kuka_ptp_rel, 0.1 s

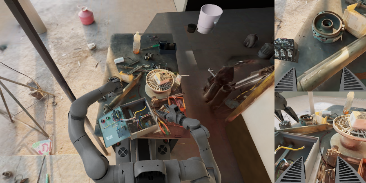R joints -97 -29 18 -152 34 -79 20, 485 -156 175, 70 46 -55, 53 -85 -2, 75. L joints -22 35 124 -83 -162 15 57, 679 204 121, 40 14 -90, 32 -95 0, 105. Camera -112 46 1323, 56 -2 -83, -6 -100 -2

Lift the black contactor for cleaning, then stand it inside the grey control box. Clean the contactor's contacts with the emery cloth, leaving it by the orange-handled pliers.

R: PTP_REL {A1 2.96, A2 -1.49, A3 -2.51, A4 2.08, A5 11.58, A6 0.06, A7 -11.19}
R: GRIP(76.1)
L: PTP_REL {A1 -0.18, A2 0.68, A3 0.20, A4 -0.31, A5 0.25, A6 0.14, A7 -0.12}
L: GRIP(105.8)
